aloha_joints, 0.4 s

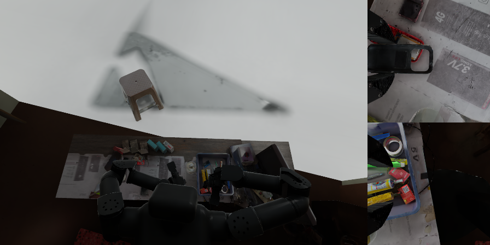R joints -86 -72 125 -141 32 -6 67, 166 -202 161, -14 3 -99, 16 99 1, 57. L joints -49 26 -111 -117 133 -40 76, 183 5 44, -1 0 -100, 43 -90 0, 50. Camera 72 -33 1373, 40 2 -92, 4 -100 0
[-0.863, 0.456, -1.935, -2.048, 2.323, -0.701, 1.327, 0.47, -1.496, -1.257, 2.186, -2.467, 0.555, -0.097, 1.162, 0.54]

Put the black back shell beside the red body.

[-0.915, 0.372, -2.031, -2.030, 2.312, -0.591, 1.322, 0.40, -1.496, -1.257, 2.186, -2.467, 0.555, -0.097, 1.162, 0.55]
